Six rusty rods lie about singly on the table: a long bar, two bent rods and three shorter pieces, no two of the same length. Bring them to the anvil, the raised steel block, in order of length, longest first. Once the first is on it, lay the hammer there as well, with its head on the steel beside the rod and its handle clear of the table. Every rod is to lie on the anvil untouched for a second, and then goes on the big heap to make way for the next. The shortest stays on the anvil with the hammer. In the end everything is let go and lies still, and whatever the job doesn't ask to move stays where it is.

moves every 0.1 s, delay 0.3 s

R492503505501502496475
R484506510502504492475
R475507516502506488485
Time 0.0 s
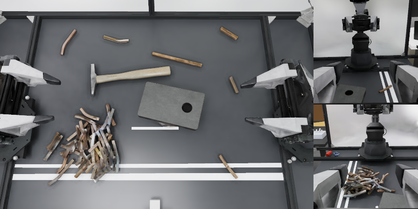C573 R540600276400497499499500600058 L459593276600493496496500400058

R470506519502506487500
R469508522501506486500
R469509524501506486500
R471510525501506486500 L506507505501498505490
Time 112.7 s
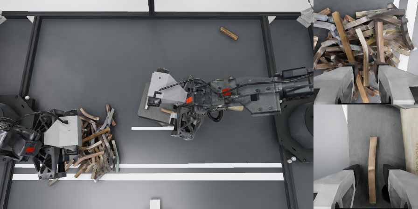C573 R511656285468594509525499597027 L452651263534594504514499401019

L518496507500503500512
R499490500 L528494511500504500507
R499480500 L534494512500505500500
R501469505 L537493513499505500500
R502460510500501501500 L539492514499505500500
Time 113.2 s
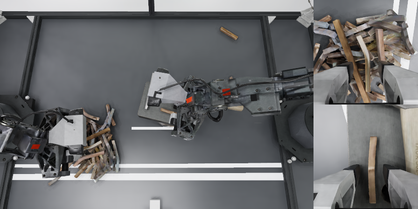C573 R512656285468594509525499597027 L457650265534594503509500400030

R508466521500502501505 L539492514499505500500
R513475529500504501505 L538492513499506500500
R517485534500505500500 L538492513499506499500
R520493535499505499500 L538491514499505499500
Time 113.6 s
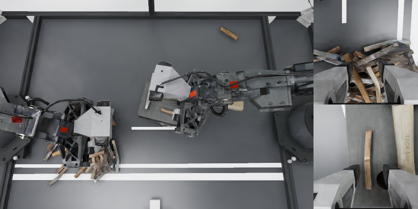C573 R515648288470595509526499597029 L470648269534594501502500400031

R522500534499504498500 L538491514499505499500
R523504535499505498500 L539491513499506499500
R522506534499505499500 L539492513499506499500
R522508533499505499500 L539492513499506499500
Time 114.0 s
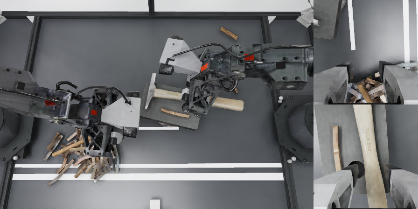C573 R520644298471595511531499595032 L482647273534594499494500400031

R522509532499504498500 L539492513499506499500
R522509533499504498500 L539492514499505499500
R521510533499505499500 L537492513499505499500
R521511532499505499500 L534492512499505499500
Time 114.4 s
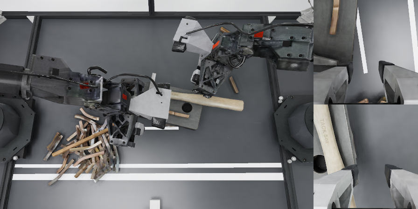C573 R529647312475596511537499593032 L497645279533594496485501401031

R521512531499505499500 L527493510500504498500
R521514532499505498500 L522492507500503498500
R521516531499504498500 L516492505499502498500
R521516531498504498500 L513492503
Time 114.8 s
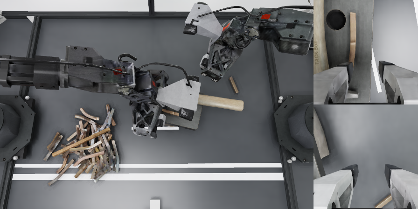C573 R536650323477596512542499591032 L509646283532595494479500402031

R521516531498505498500 L509491503499501498500
R521516531498505498500 L507491502
R521517531498505497500 L504491502
R520516531498504498500 L503490501
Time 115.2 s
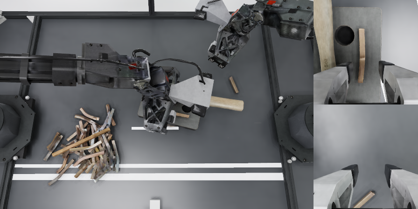C573 R544655334479597512547499588032 L514646285532595493477500403031

R519514533498504498500 L501491500
R518511535499505499500 L501491500
R518511536500505499500 L501491500
R516510534500504500500 L501491500
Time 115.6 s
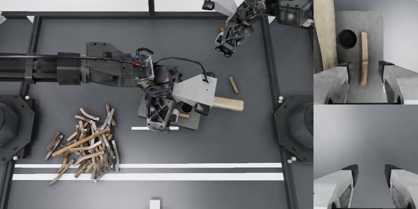C573 R552661345484598511552499585032 L515646285531595492476500403031

R510506524 L501491500
R507505520500502500500 L501492500
R505504519500502500500 L501492500
R506504519 L500493500
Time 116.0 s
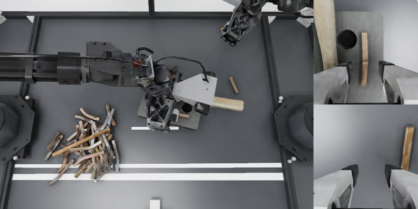C573 R559665354486598511557499582032 L515646285532595492476500403031

R504502514 L500495499
R503501512500501500500 L500497500
R502501512
R502501511
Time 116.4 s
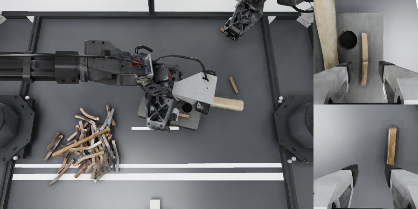C573 R562667360487599510559499581032 L515644285533594492476500403031

R502500509
R501500509500501501500
R500499510
R500500509
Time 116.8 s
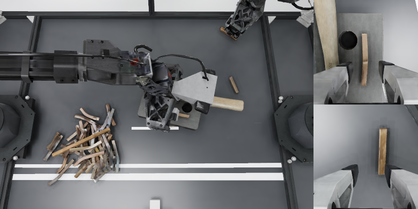C573 R564668362487599510560499580032 L515644285533594492476500403031

R500500508
R500500508500500500500
R499498507
R499498505
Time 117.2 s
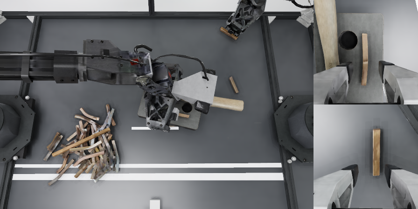C573 R564669364487599510560500580032 L515644285533594492476500403031

R498498504
R497498504
R498498504
R498498504
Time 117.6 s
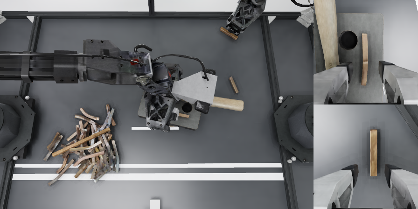C573 R565669364488599510561500579032 L515644285533594492476500403031

R498498502
R499499501
hold
hold
hold
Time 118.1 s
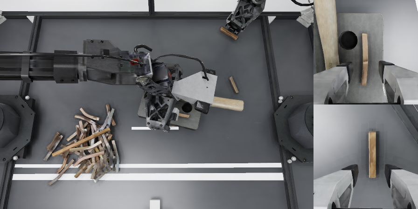C573 R564668365487599510561500580032 L515644285533594492476500403031

R499508501 L499508500500502500500
R499517502 L498516501
R498522502 L497526501500502501500
R500525500 L496531500500502502500
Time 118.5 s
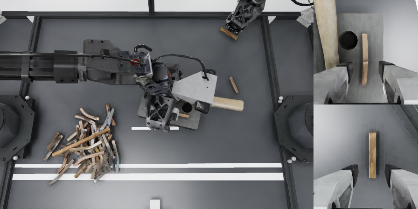C573 R564669365487599510561500580032 L515644285534594492476500403031

R501523498 L496531500
R503521496 L496531500500501503500
R503514494 L496524500500500503500
R503508494 L495518500500500503500
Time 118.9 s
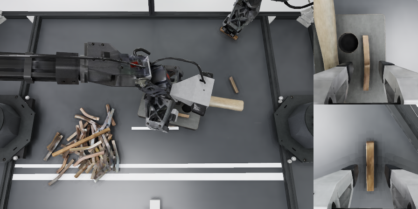C573 R563676367487598511560499580032 L515649285535593492473501404031

R503505494 L496514499499500503500
R503504494 L496513499499500503500
R503505493 L496513499500500503500
R502503496 L496513500500500503500
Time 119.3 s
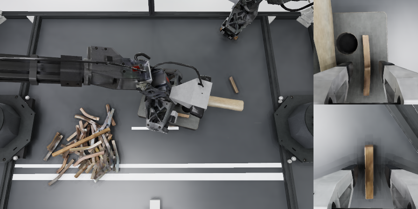C573 R563678367486598511561499580032 L515651285536593492473502404031

R501502498500500500468 L497510500500500503469
R500501499500500500468 L498506499500500502469
R501500500500500500481 L499503500500500501482
R501500499500500499491 L499502500500500501493
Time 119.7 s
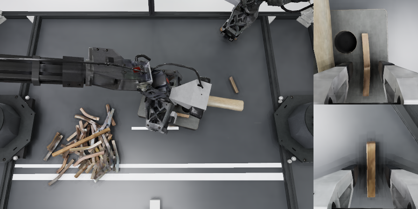C573 R564679366487599510561500579019 L515654285534594491473501404018

R501500500500500499491 L499502499500500501493
R501500499500499500491 L500501500500500500493
hold
hold
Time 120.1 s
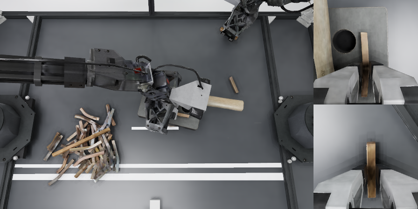C573 R564679366487599511561500580010 L515654285533594491473501404007

L499501499
R502501499
R502491499 L499492500
R501483499 L499483500
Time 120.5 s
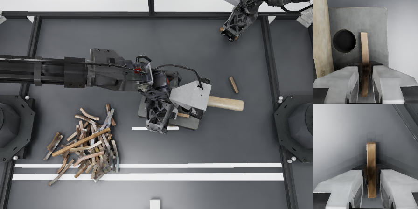C573 R564679366487599510560500580010 L515654285533594491473501404007

R499469497 L495471498
R495457498 L492460497500498498493
R490454493 L486461494500496496493
R484454488 L481468492500495496493
R481458486503500501491 L479480490500496497493
R480459484 L479486489500496497493
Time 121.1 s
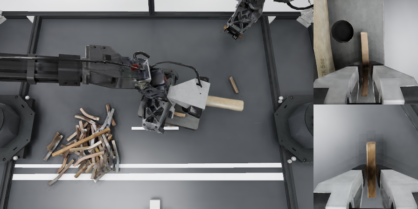C573 R565670363488599508561501579010 L510648285531595492476500403007

R480459483503500501491 L478489488501496497493
R480460482503499502491 L477491489501495497493
R480460481502499502491 L473492488501494497493
R480459481 L470494488500494497493
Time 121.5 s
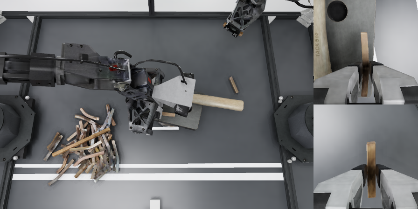C573 R560659356489599508561500579010 L502646283531595494482499402007

R485469488 L479494490500496497493
R490480496503500502491 L479496490500496497493
R494488502503501502491 L473500489500494497493
R495490504 L467501486501494497493
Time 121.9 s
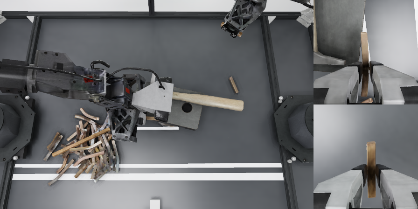C573 R554649349489599508560500580010 L492646280532595496490499401007

R495491503 L466502485501494498493
R495491503 L466504486501493498493
R495493503 L465507487500493498493
R496495502 L466507487501494498493
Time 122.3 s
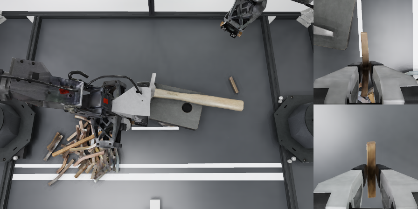C573 R554648348488599509561500579010 L481648276533594499499499400007

R499497501 L466508488501494499493
L466509487501494499493
L468509488501495499493
L478506491500497499493
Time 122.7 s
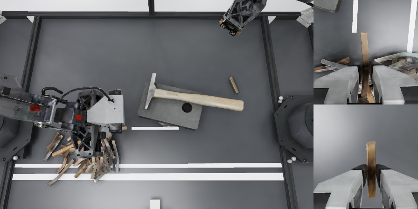C573 R553646349487599511561499579010 L469651272533594503510499400007

L482505493500498499493
L483506495501497499493
L484505493501498499493
L487505493501499499493
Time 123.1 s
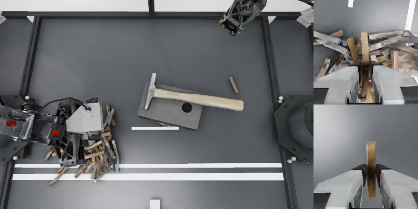C573 R553646349487599511561499579010 L460654270533594505517499401007

L489504495501499500493
L491504496
L494502497
L494503497500500500493
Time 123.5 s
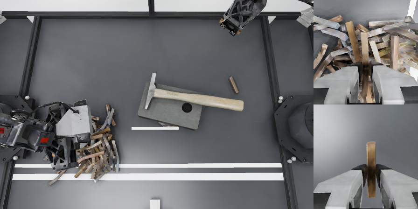C573 R553646349487599511561499579010 L454655268534594506521499402007

L493503497
L494503497
L496502497501500500493
L496502497
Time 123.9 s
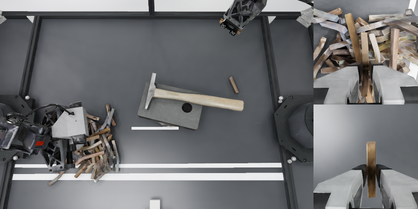C573 R553646349487599511561499579010 L453656267534594506522499402007

L497502497
L498502499
hold
hold
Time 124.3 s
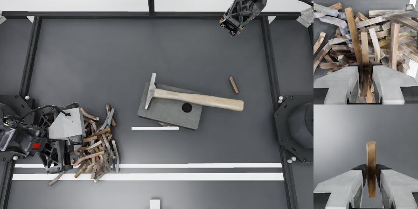C573 R553646349487599511561499579010 L451656267534594507523499403007

L499502499
hold
hold
hold
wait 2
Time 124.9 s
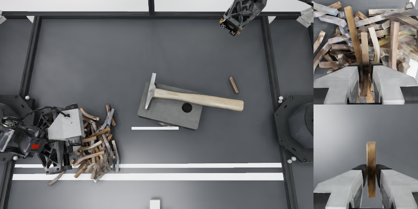C573 R553646349487599511561499579010 L451656266534594507523499403007

L500504500
L500507500
L500506500
L500506500
L500507500
L500506500
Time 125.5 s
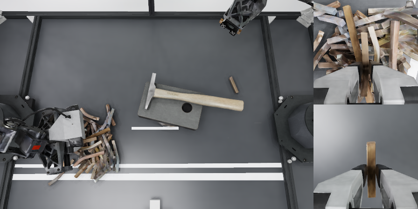C573 R553646349487599511561499579010 L451658266534594507522499403007

L500506500
L500507500
L501505500
L501506500
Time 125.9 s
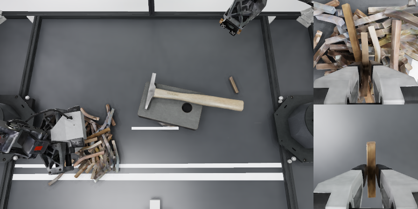C573 R553646349487599511561499579010 L451660266534594507522499403007

L500507500
L500506500
L500500500
L500500500500500500493
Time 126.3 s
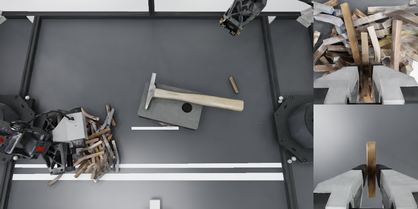C573 R553646349487599511561499579010 L451662266534594507522499403007

L500499500
hold
hold
hold
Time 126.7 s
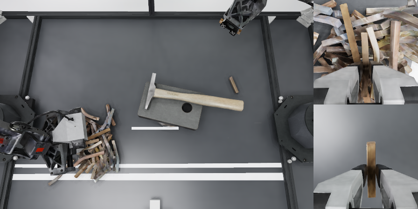C573 R553646349487599511561499579010 L451662266535593507522499402007

hold
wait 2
R495500493500498500491 L501499500500500500514
R490499485500497500491 L500500500500500500513
R484499475500495500491 L501500500500500500510
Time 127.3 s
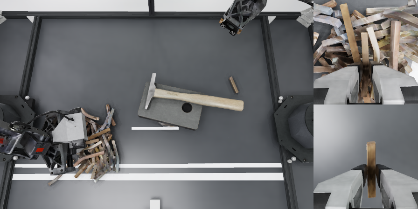C573 R553646349487599511561499579010 L451662266535594507522499402007

R481500468499494499491
R481502464499493499491 L502493500
R482503463499493499491 L502487500
R482503464499494499491 L502478500
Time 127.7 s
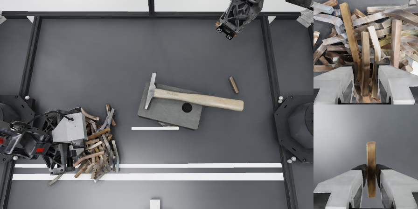C573 R547644343486598511557499582010 L451662266534594507522499403019

R483504464499494498491 L502472500
R483503464499493498491 L503470500
R483503464499493498491 L502470499
R483502466499494499491 L502480500
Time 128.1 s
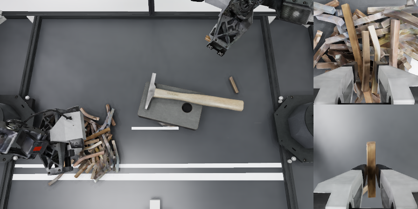C573 R541644333485598510552499586010 L451658266533594507522500402019

R483502466500494499491 L502489500
R482502467500494499491 L502495500
R480502467500494499491 L502496500
R479502467500493499491 L503496500
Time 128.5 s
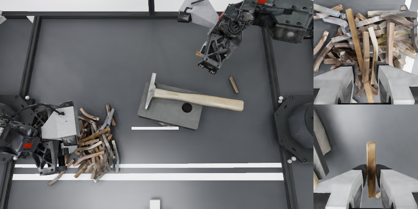C573 R533644319484598508544500590010 L450650266533594507522500403019

R479503467500493498491 L503496500
R479502467500494499491 L502497500
R479503468500494498491 L501498500
R479504467500493499491
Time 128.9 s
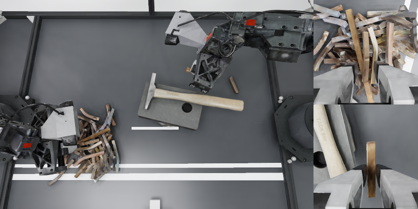C573 R525643307484598507537499593010 L451650266534594507522499402019

R479505468500493499491
R479508469500494499491
R481510472500495499491
R487510481500496499491
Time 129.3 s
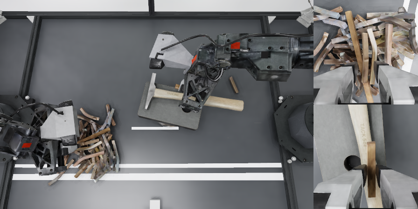C573 R519644296484598506530499595010 L451649266534594507522499402019

R491512489
R493517494
R494518495500499499491
R498517496
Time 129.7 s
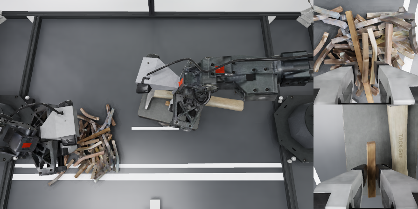C573 R513647286483599505524499597010 L451649266534594507522499402019

R501516498
R502515500
R504514500
R505514500
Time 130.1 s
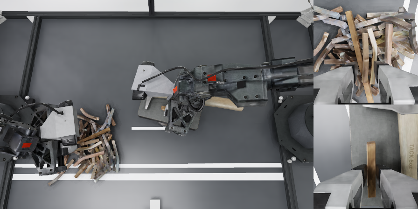C573 R510650285482598504523500597010 L451649266534594507522499402019

R506515501
R505514501
R505512500
R506512501
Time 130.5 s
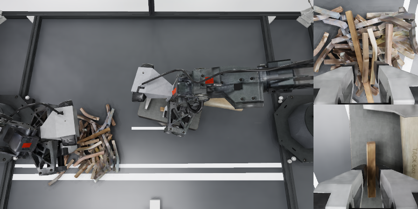C573 R510653285482598504523500597010 L451649266534594507522499402019

R506511501
R506510501
R505508501
R505508501
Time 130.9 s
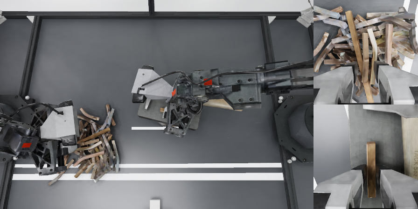C573 R510654285482598504523500597010 L451649266534594507522499402019

R506508501
R506508501
R504505501
R502503501
R502502500
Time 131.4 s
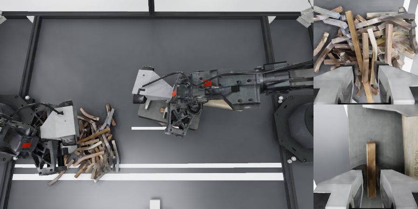C573 R511655285483598504523500597010 L451649266534594507522499402019

hold
hold
hold
hold
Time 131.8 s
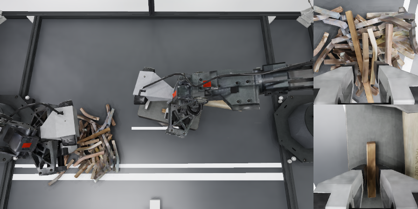C573 R511656285484599505523499597010 L451649266534594507522499402019

hold
hold
R499500500500500500519
R499499500500500500519
R499499500500500500515
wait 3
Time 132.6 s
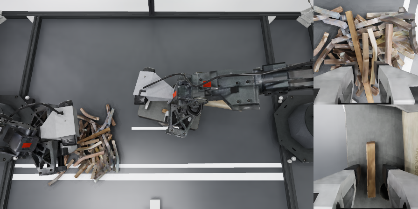C573 R511656285484599505523499597027 L451649266534594507522499402019

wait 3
R499490500 L509499503501502500512
R500481500 L519498506501503500512
R504470503500502501500 L530497509500505500507
R508461506500504502500 L536496512500505500500
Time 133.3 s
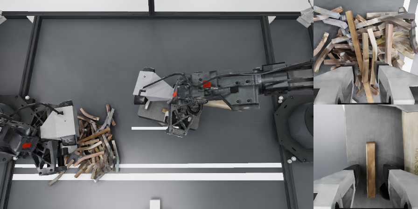C573 R512656285485599505523499597027 L452649266535594507521500402024

R517465512500509502505 L538496513500506500500
R525475519500514501505 L539495513499506500500
R533487523500517499500 L540495513499506500500
R538495523499517497500 L540495513499506500500
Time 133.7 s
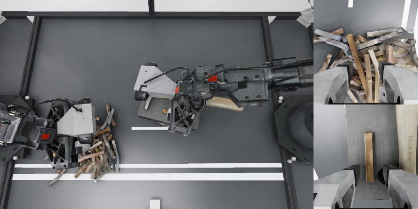C573 R514647286486599505527499596029 L463648269535594506513501401031

R539499523499517497500 L540495512499506500500
R539499523499517497500 L540494513499506500500
R539500522499517498500 L540494513499506500500
R539500521499517498500 L539494513499506500500
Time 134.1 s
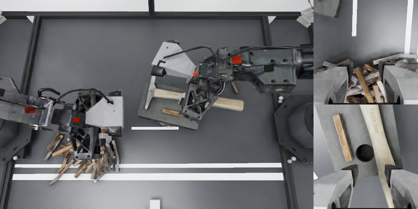C573 R524644293489599506544499590032 L475646273535594503504501400031

R538504521498518497500 L539493513499506500500
R538508520498517497500 L540494513499507500500
R537515519498517497500 L540495513499507499500
R535520518498517497500 L540494513499506499500
